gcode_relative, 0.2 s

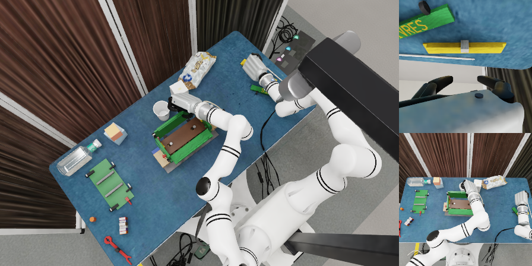R 516 -451 104, 14 -63 -77, 98 20 1, 39, tips -9 70 130, -9 130 136, -15 88 81, -33 87 76, -52 92 73. L 513 -10 207, 3 35 -94, 100 -4 2, 13, tips -7 80 135, -5 118 142, 6 89 89, 23 90 84, 42 97 82. Camera 139 207 1201, 26 -21 -94, -64 -77 0

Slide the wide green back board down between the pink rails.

T1 G91 G1 X0.0 Y0.0 Z0.0 A0.0 B0.0 C0.0 S36.4
T2 G91 G1 X0.1 Y0.5 Z-5.9 A0.0 B0.0 C0.0 S0.0
